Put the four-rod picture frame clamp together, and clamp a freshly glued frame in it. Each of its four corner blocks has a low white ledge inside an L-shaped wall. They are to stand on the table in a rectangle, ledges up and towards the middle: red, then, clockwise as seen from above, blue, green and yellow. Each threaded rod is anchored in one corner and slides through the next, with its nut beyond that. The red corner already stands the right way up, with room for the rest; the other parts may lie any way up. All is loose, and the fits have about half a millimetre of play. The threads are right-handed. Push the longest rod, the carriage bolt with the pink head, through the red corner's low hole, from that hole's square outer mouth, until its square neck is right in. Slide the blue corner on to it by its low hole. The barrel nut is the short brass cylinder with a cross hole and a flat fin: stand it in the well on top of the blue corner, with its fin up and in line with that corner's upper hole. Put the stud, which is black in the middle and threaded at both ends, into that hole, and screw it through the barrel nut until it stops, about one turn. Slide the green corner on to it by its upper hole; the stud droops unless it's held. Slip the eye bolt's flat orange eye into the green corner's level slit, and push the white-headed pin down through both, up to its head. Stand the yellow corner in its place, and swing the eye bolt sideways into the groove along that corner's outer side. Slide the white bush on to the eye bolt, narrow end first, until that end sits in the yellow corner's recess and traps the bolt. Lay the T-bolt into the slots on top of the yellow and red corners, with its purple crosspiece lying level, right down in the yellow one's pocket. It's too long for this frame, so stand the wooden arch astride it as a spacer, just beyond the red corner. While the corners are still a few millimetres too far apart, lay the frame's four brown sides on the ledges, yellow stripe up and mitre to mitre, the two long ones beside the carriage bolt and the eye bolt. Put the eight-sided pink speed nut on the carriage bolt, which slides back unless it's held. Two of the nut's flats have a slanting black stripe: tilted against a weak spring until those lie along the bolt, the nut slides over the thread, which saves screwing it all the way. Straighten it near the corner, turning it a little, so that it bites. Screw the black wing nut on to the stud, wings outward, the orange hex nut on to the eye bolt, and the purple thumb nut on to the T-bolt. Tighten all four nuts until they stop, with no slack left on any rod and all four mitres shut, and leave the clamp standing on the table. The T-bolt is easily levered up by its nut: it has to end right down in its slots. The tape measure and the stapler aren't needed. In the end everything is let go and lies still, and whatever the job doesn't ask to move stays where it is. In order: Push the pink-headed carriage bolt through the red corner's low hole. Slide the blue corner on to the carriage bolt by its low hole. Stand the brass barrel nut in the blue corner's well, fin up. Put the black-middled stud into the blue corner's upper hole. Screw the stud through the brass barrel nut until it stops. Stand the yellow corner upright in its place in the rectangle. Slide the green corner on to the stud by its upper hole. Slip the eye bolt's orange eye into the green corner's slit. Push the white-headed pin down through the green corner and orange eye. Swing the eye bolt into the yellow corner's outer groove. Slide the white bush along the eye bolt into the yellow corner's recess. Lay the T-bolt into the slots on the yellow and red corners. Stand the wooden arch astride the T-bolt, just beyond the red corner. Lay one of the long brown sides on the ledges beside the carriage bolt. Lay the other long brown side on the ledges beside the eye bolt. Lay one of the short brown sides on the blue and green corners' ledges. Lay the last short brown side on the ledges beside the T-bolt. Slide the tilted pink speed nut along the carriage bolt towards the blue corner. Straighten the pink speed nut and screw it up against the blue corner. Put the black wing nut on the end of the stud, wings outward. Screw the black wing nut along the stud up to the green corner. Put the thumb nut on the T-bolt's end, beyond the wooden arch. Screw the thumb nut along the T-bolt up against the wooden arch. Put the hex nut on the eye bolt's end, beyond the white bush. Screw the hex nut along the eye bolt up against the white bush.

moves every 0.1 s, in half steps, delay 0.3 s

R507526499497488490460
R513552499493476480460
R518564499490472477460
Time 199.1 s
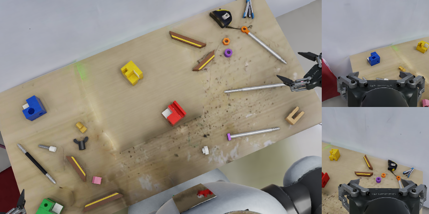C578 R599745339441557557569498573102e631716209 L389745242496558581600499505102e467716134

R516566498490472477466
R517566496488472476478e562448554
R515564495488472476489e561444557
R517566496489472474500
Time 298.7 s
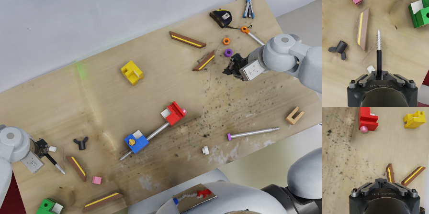C578 R556779341465593513446469578000e651675282 L399799272500600500430500428012e393682191

L560502544
L560500544501504498490
L557500541
L554500542500504500490
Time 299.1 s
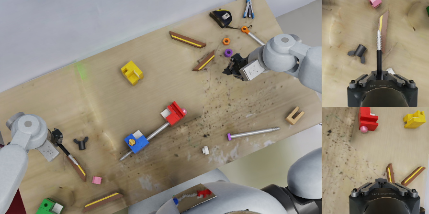C578 R556779341465593513446469578000e651675282 L410799281500600500428500430012e395687199

L558502543
L556502542501504498490
L555502540
L554502542500502500490
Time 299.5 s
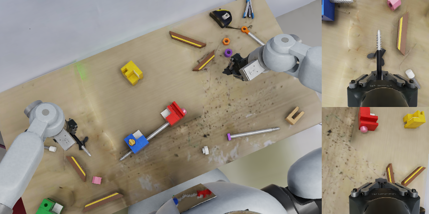C578 R556779341465593513446469578000e651675282 L420799289500600500426500432012e397691207

L557502541e519510553
L554502542500504500490e521506554
L551500540
L545500533
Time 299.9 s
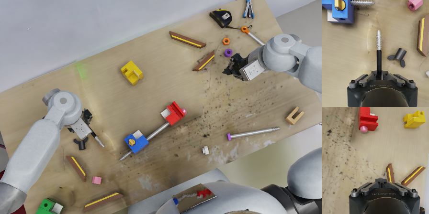C578 R556779341465593513446469578000e651675282 L434800298501600500425501434012e402696218

L533500524500502500490
L527500520
L524500516e508492529
L518500514e504486528
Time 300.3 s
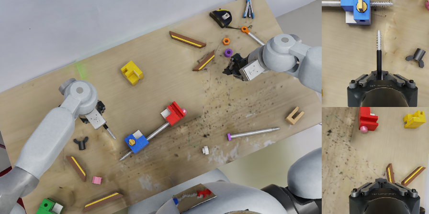C578 R556779341465593513446469578000e651675282 L444800306501600500423501436012e406698227

L514500512
L514500508
L512500507500502500490
L510498506
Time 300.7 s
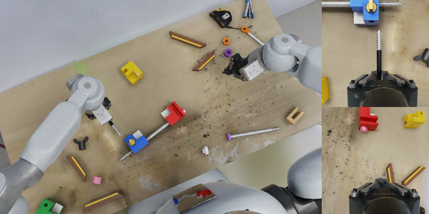C578 R556779341465593513446469578000e651675282 L448800309501600500423501437012e408697232

L510498506e501486518
L510500508e501482520
L508500507
L507500503
